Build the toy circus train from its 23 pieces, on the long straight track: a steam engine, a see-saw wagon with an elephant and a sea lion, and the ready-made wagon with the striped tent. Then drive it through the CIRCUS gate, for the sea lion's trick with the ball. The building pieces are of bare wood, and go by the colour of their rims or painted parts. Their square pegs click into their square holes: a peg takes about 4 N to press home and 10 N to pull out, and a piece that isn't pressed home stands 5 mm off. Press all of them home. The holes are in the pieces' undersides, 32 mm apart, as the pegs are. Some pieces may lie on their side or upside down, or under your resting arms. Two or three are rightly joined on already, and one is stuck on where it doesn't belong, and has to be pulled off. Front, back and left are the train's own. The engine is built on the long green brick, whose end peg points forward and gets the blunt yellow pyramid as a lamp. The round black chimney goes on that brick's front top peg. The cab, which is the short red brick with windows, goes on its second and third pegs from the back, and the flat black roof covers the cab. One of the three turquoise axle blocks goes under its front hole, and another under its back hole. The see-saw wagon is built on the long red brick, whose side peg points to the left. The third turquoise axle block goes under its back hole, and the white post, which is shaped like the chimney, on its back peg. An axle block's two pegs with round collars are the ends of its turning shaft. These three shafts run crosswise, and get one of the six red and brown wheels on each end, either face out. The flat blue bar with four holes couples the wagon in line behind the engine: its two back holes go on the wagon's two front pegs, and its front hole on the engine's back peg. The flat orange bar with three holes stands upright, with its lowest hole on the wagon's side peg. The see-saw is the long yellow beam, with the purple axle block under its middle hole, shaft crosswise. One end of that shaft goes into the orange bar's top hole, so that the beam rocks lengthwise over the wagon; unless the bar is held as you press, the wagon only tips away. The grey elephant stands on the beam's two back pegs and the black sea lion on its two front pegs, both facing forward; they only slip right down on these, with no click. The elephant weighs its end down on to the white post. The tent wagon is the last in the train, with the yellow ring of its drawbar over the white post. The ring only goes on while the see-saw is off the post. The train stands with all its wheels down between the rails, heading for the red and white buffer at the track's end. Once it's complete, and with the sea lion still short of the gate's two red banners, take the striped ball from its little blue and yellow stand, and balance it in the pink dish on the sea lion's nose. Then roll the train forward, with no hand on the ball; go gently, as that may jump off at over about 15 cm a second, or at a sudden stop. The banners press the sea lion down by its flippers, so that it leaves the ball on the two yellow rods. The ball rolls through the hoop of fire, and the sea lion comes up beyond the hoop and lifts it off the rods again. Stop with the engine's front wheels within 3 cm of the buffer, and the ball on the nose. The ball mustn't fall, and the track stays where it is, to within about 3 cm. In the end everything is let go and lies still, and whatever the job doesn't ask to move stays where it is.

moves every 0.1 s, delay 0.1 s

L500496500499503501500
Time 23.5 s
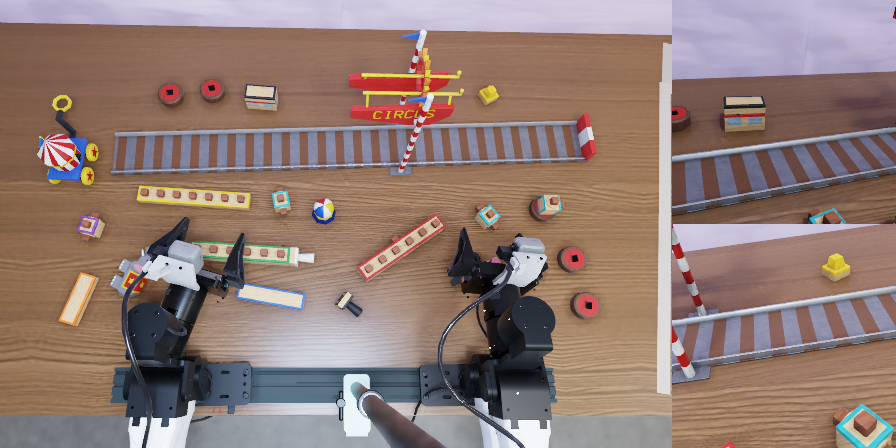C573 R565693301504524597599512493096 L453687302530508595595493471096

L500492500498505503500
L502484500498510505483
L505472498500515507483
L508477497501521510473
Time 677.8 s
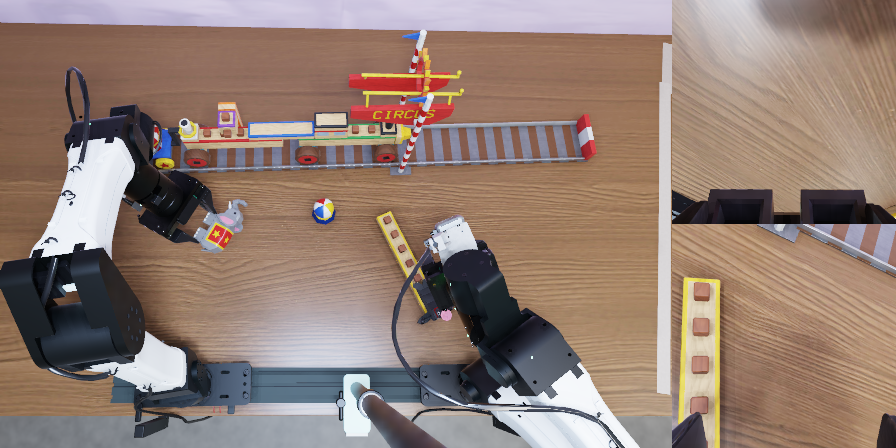C573 R545690295493568573589472535054 L445703307539590482549497587055

R489498505510492494500 L532482510497498496490
R488497506511491493500 L531482510496497496490
R486496507512489493500 L532481510496497496490
R485497506512489493500 L530481512496497497490
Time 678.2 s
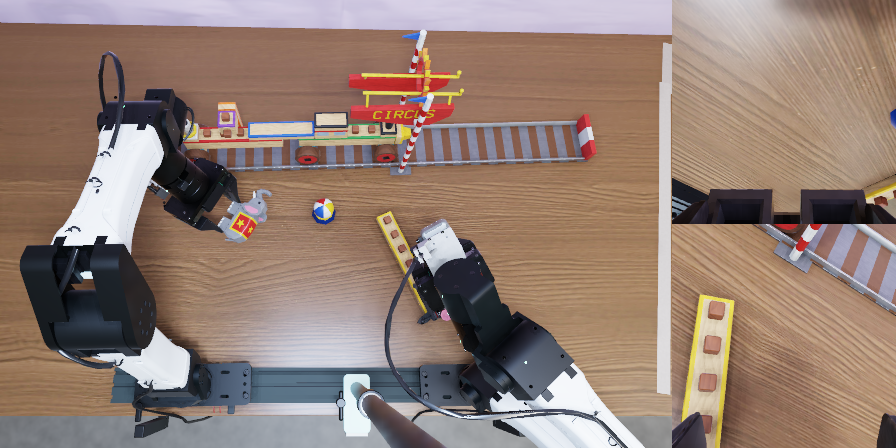C573 R540689296488563577583464542054 L456699310540589479550498586055

R482496506514487492500 L533481511497498496490
R478494507516484492500 L531481509496497496490
R475494507517482491500 L526483508497497497490
R474492508518481490500 L522484507497497497490
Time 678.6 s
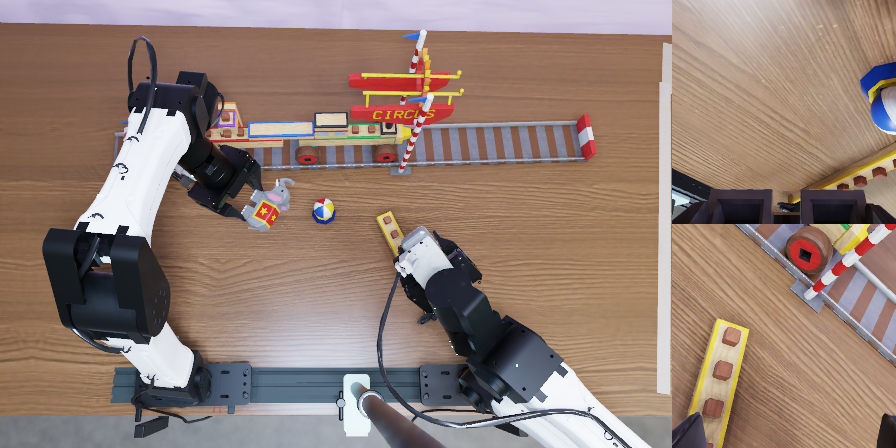C573 R534690296481556580573453550054 L466696314541588477551499586055

R472491508519480490500 L513487504498497497490
R470491507519479491500 L506489502498497497490
R469492506518478491500 L502491501498498498490
R467491505518478491500 L501491501
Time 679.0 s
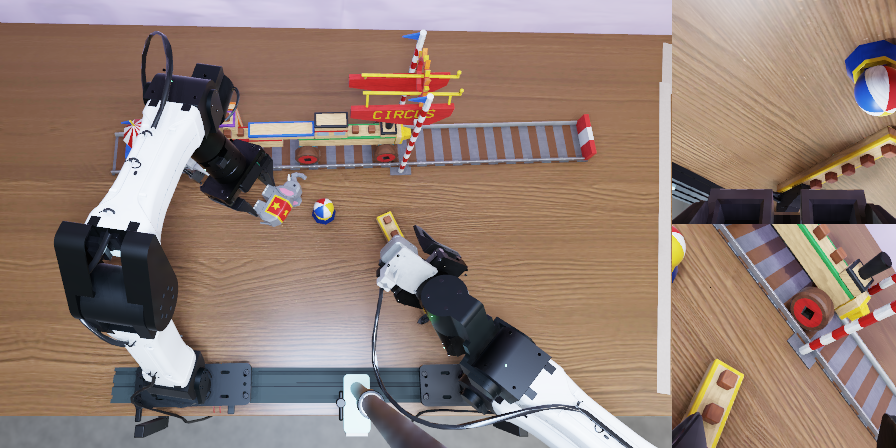C573 R527689298470547583556438555054 L470695315542588476550500587055

R466490504519477491500 L501491502
R465490504519477491500 L501491501
R466490503519476492500 L501492501
R466489503519476492500 L500495500
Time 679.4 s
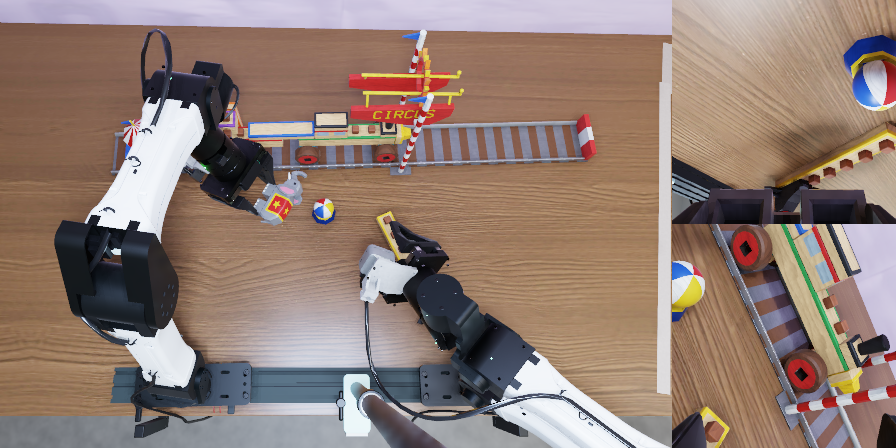C573 R519688299458540581537425556054 L471694316542587476549500587055

R465489502519476492500 L500498500
R466488502520476493500
R466489501520476493500
R467489501520476493500
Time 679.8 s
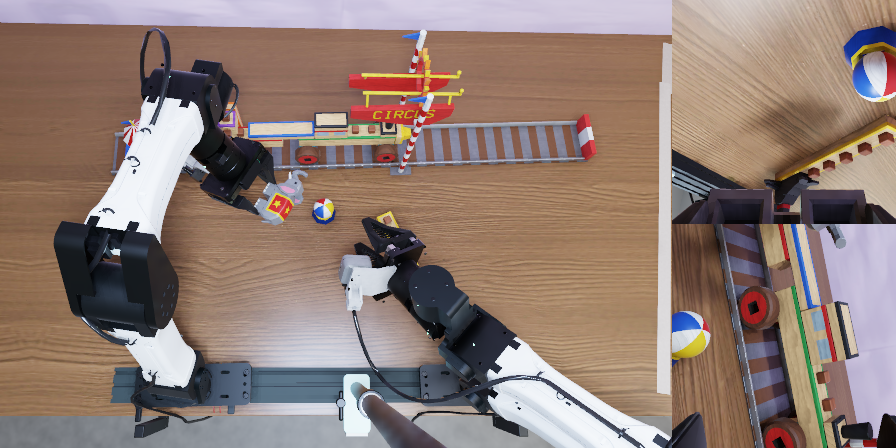C573 R509689300444535575516416551054 L471693315543587475549500587055

R466487501520476493500
R465486501520476493500
R463482502521476494500
R462478504521477496500
